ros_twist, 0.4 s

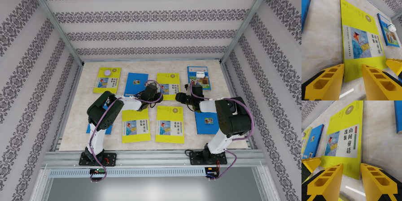R 389 -190 24, 62 41 -66, 6 -87 -49, 38. L 398 -42 23, 59 -47 -66, -16 -87 47, 38. Camera -102 2 848, 49 1 -87, -1 -100 -1

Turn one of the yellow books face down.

right_twist: {linear: {x: -0.019, y: -0.007, z: 0.095}, angular: {x: 0.24, y: 0.03, z: 0.06}}
right_gripper: {position: 0.049}
left_twist: {linear: {x: -0.004, y: 0.009, z: 0.104}, angular: {x: -0.19, y: -0.07, z: -0.02}}
left_gripper: {position: 0.048}
